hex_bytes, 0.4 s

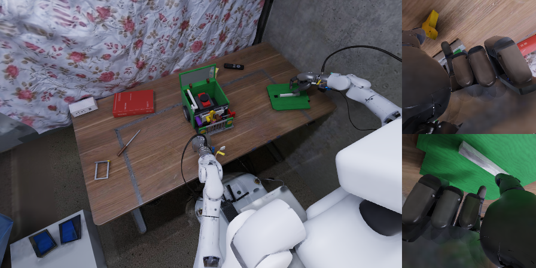R 551 898 842, -22 98 -3, 6 -1 -100, 23, tips -61 -145 231, -61 -177 229, -25 -142 141, -5 -144 132, 11 -151 128. L 24 916 458, -5 99 10, -54 -11 83, 28, tips -70 145 216, -71 184 219, -35 149 126, -22 154 116, -3 163 109. Camera 963, 0 86 51, 100 0 0

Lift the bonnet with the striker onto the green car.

800800800800800800BB8800800800800800800800800800800800800800800800ADD8F78247B67636669037E47C780D7E084580E800800800800800800800800800
